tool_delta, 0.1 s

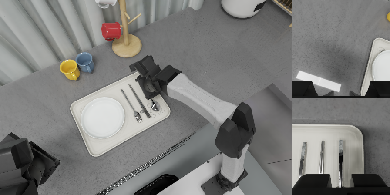R 22 730 357, -25 89 39, 86 1 52, 5. L -288 622 66, -34 83 45, 63 -16 76, 30. Camera 758, 1 90 43, 100 -1 0

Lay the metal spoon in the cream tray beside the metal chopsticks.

R494499508499499501495 L500500500500500500499
